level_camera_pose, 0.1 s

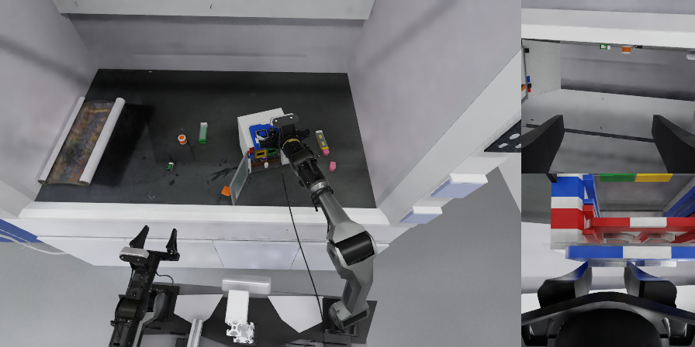R 64 741 607, -25 45 86, -96 0 -28, 37. L -303 850 291, 13 7 99, -99 7 13, 86. Camera 940, 1 86 51, 100 -1 0
R516685402475545586404500472037 L424713323513507599401507513086

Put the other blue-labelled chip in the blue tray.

R516685402475545586404500472000 L424713323513508599401507513086
